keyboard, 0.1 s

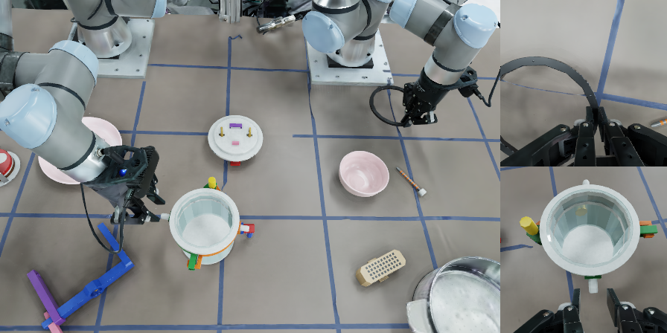R -152 674 287, 41 91 -6, -16 1 -99, 34. L 453 738 579, 0 100 -1, 22 -1 -98, 9. Camera 801, 5 86 50, 100 -5 0

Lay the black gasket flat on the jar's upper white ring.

R> x1 L> a1 r5 s12 q1 x9
